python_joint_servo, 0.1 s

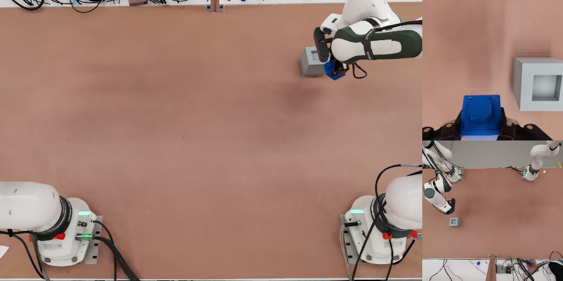R joints -7 13 18 -127 -15 136 -71, 531 91 139, -1 -10 -99, 100 5 -2, 47. Camera -94 546 1042, 36 1 -93, -2 -100 -2
arm.servo_j([-0.114, 0.220, 0.321, -2.209, -0.258, 2.370, -1.241])
arm.gripper.move(0.047)

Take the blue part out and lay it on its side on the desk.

arm.servo_j([0.057, 0.206, 0.290, -2.249, -0.643, 2.181, -0.821])
arm.gripper.move(0.007)
